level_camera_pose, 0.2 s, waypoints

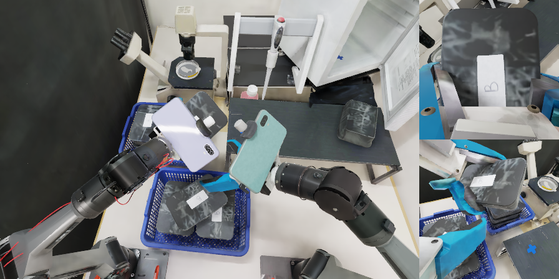R 22 569 284, -67 54 51, 53 -13 84, 109. L -44 568 403, 42 54 73, 67 36 -65, 121. Camera 915, 0 85 53, 100 0 0
R505642321433554551553487584109 L489642351542554573567536435121

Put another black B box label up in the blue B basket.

R505643323434554552552482584110 L488641352540553575564542436101
